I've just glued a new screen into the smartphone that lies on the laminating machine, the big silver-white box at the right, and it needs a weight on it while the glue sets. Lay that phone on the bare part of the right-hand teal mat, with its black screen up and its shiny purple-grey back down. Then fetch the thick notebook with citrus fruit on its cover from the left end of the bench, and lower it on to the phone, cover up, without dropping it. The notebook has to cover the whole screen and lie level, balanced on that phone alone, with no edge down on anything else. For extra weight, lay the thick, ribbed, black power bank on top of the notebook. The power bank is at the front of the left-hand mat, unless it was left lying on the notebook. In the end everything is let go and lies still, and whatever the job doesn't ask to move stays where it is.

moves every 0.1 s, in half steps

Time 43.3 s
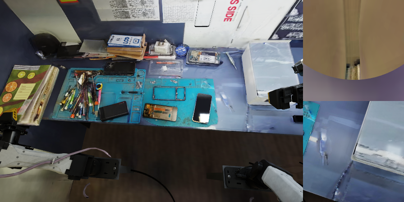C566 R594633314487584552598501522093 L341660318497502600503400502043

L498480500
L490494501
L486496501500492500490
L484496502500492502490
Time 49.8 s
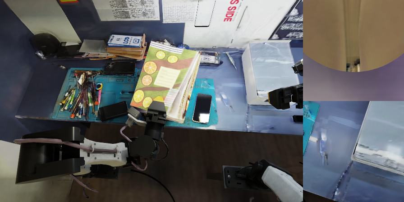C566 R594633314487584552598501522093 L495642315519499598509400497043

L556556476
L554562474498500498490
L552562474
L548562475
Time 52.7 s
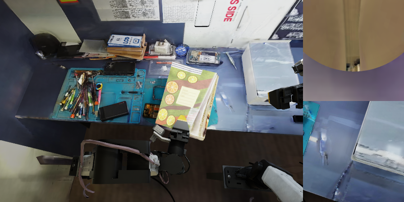C566 R594633314487584552598501522093 L513662304521500598510401498043

L519508492
L542520483500502496490
L562530477500504496490
L570532474500506496490
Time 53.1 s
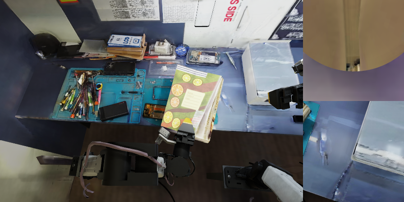C566 R594633314487584552598501522093 L519665303522500598509400498043

L570532474500506498490
L566534477
L543524485
L531526491499502506490
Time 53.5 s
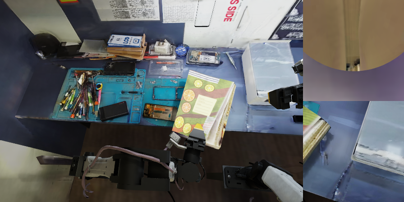C566 R594633314487584552598501522093 L530671298526499597505400498043

L528530495499500508490
L522528498499498508490
L516536498499500514490
L510540499500500516490
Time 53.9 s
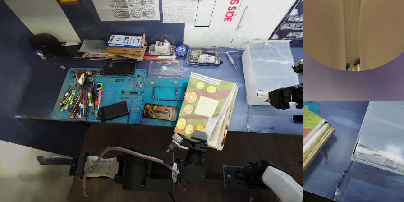C566 R594633314487584552598501522093 L532673297526499597501400499043

L508532501502498516490
L508534501502498516490
L508530501501498514490
L506526501501498512490
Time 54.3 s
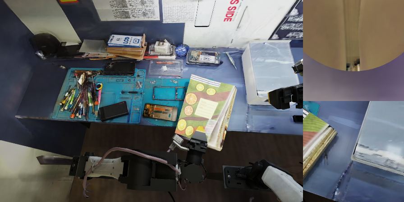C566 R594633314487584552598501522093 L532677297526500597503400499043

L506516501501498510490
L506514501501498508490
L506516501501498508490
L506520501499498508490
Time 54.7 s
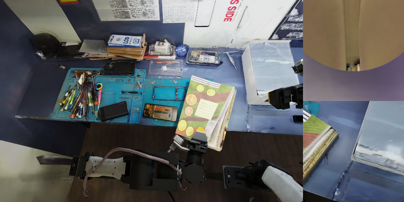C566 R594633314487584552598501522093 L533680297526500597505400499043

L504520502499498508490
L504516502499498508490
L504516502501498510490
L502516502501498512490
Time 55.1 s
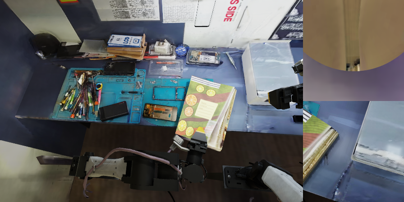C566 R594633314487584552598501522093 L533680297526500597502400500043

L502514502501498512490
L502510502501498512490
L502510502501498512490
L502510502501498512490
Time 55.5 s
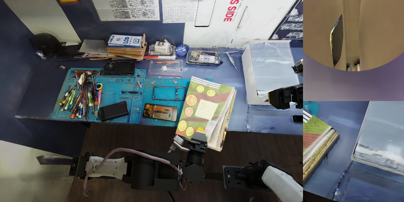C566 R594633314487584552598501522093 L533681297526500597502400499043

L500510500501498512490
L498510500501498512490
L498510500501500512490
L498508500501500510490
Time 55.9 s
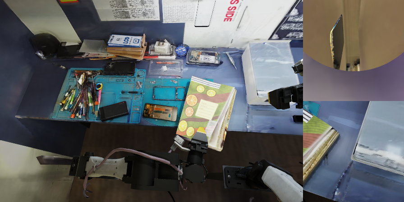C566 R594633314487584552598501522093 L534681297525500597503400499043

L498508500501500508490
L496508500501500508490
L496508500501502508490
L496508500501502508490
L496512500501502510490
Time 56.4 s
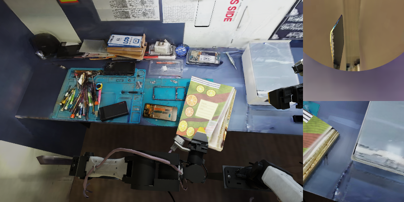C566 R594633314487584552598501522093 L534681297525500597504400499043

L496518500501502512490
L496516500501502512534
L496516500501502512534
L496516500501502510527
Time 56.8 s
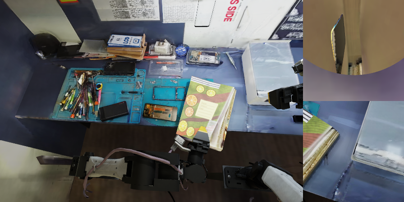C566 R594633314487584552598501522093 L534682297526501597507400499075

L494512501
L494512503
L494512503
L494512503
L494512501
L494512501
L487508471500504502500
L482504442498508500500
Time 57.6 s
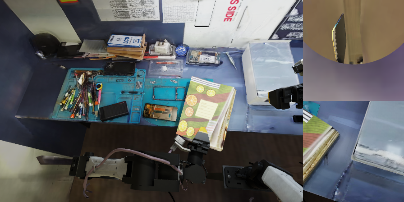C566 R594633314487584552598501522093 L534682297526501596508400499076

L475500416498510498500
L474488408495510492500
L469474419495506488500
L464466429493504487500
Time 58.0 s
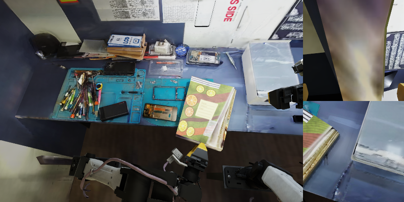C566 R594633314487584552598501522093 L532684281537503593513401498076

L442446468492504503500
L424422502489506513500
L415394529483510512500
L419392537479512512500
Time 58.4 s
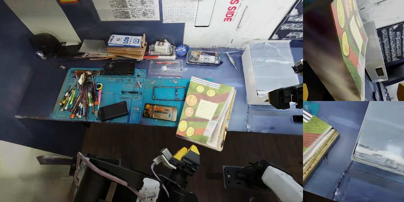C566 R594633314487584552598501522093 L518672279541514590537407497076

L418412543482518524500
L418428545485522532500
L420450543492530541500
L422464541499538546500
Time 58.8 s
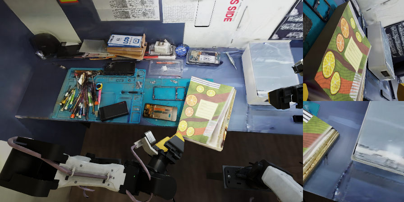C566 R594633314487584552598501522093 L505659286546527585549413500076

L424486538506548552500
L423500536508554555500
L425510532512562557505
L431512528512566555505
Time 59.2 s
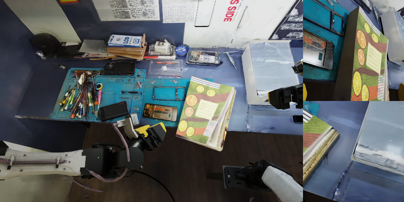C566 R594633314487584552598501522093 L486655296555541573570430487079

L436512521512572555500
L441514514512576553500
L447508510509582549500
L453494509511586545500
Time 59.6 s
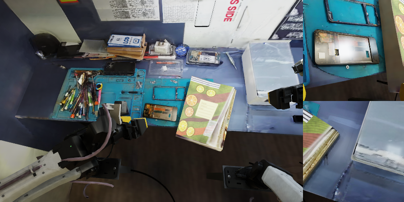C566 R594633314487584552598501522093 L468661303554561558584453471080

L461468512514592537505
L465456516518596532505
L462460522522596532500
L457460533525594529500
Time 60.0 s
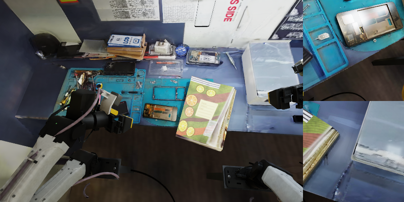C566 R594633314487584552598501522093 L455660306555577532577468445084

L449460546531590529500
L439464555534588533500
L430472560534584537505
L422478563534582539505
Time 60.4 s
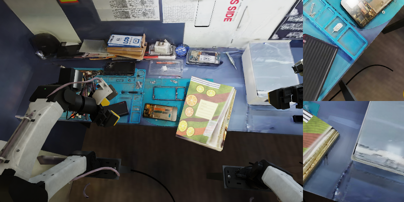C566 R594633314487584552598501522093 L445657312551585513554480418087

L412486564531576543500
L406492562527574547500
L430496546522554536500
L457498527516534522500
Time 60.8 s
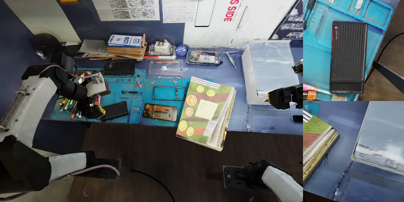C566 R594633314487584552598501522093 L434655320539592508527497404088

L477498512509518511500
L487496513505508508500
L489496513504502504500
L491496513
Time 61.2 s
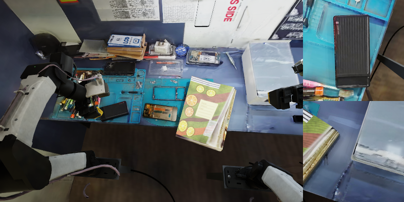C566 R594633314487584552598501522093 L432655320537593508522500402088

L493498511
L497498508
L498498504
hold
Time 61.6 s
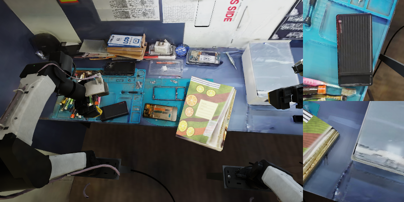C566 R594633314487584552598501522093 L432655321536593509522501402088

hold
L508528503
L519558504
L522572496
L528588479486498499500
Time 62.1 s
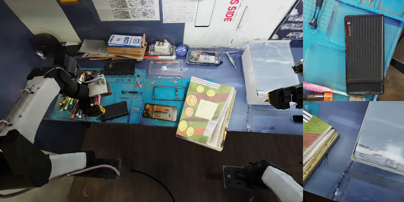C566 R594633314487584552598501522093 L433661324536593513522505403088

L530590483488498499500
L528584481488496499500
L524576475488496499500
L518568476490496499500
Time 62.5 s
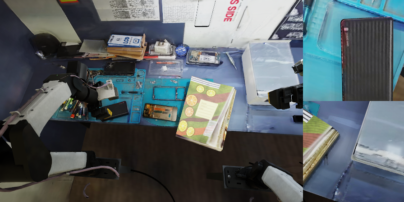C566 R594633314487584552598501522093 L436672325536593513522505403088

L516562476490498499500
L513554474488498499500
L511546475490498499500
L510542477492498501500
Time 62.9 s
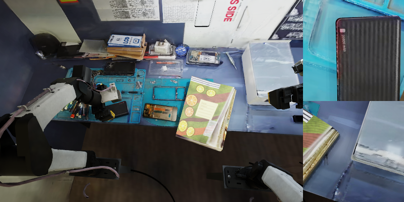C566 R594633314487584552598501522093 L437678325536593512523504403088

L509540475492500501500
L507538475490500501500
L507538475490500499500
L507536475492500499500
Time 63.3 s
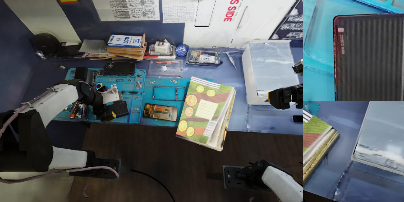C566 R594633314487584552598501522093 L437681325535593512523504403088

L507534475492500499500
L507528475492500499500
L507524475492500499500
L507524475492500499500
L507524475492500499500
L507524475492500499500
L507524475492500499500
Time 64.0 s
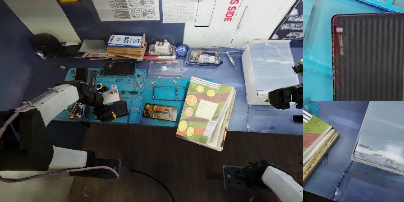C566 R594633314487584552598501522093 L437682325535593512523503403088

L507524475492500501500
L505524475492500501500
L505508473492500501506
L505492471492498501506
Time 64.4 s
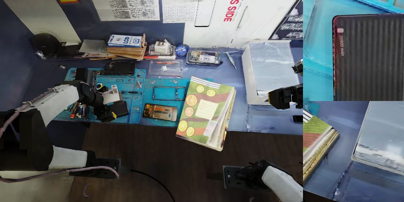C566 R594633314487584552598501522093 L437682325536593511524503403092

L505490471492498501500
L506488477
L505494487
L505502487
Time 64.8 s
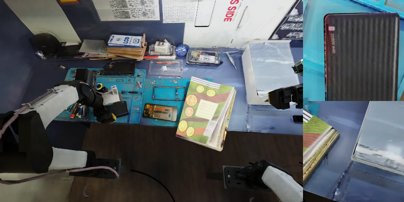C566 R594633314487584552598501522093 L437681323535593510524501403093

L504510485
L504516483
L505514487
L505518487
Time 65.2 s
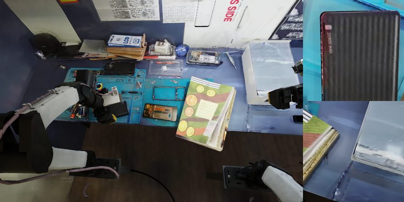C566 R594633314487584552598501522093 L437683323535593510524502403093

L505522487
L504520485
L504514483
L504510485
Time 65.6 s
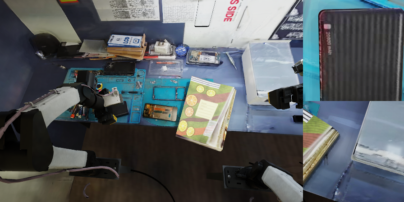C566 R594633314487584552598501522093 L437684323535593510524502403093

L504508485
L504508485
L504508485
L505506489
L504502496
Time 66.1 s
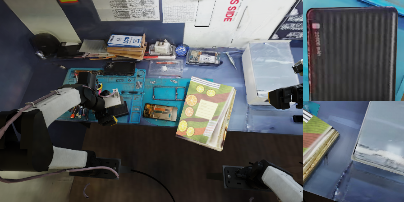C566 R594633314487584552598501522093 L437685321535593509524500403093

hold
hold
hold
L500498500502500500460
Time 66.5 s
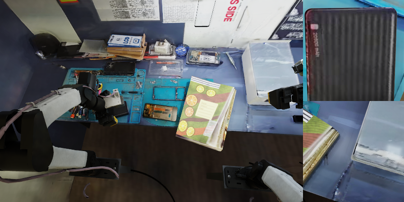C566 R594633314487584552598501522093 L438685321535593509525500403083

L500498500502500500460
L500498500502500500481
L500498500502502500491
L500498500502502500491
L500498500500502500491
L508464499
